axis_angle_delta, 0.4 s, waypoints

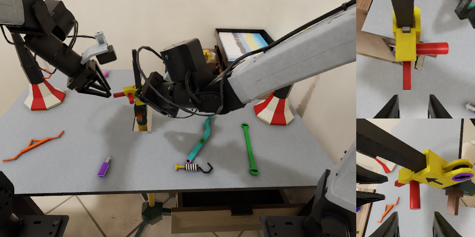R 282 62 145, 59 67 -46, 19 -67 -72, 32. L 314 167 141, 16 -59 -79, -95 -30 3, 28. Camera -166 -14 465, 75 -2 -66, -1 -100 3

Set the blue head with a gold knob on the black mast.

right rotation: 0.99 -0.12 -0.11 0.5; gripper: 3.3
left position: 0.3 0.6 2.0; rotation: -0.29 -0.95 -0.11 2.6; gripper: 2.9
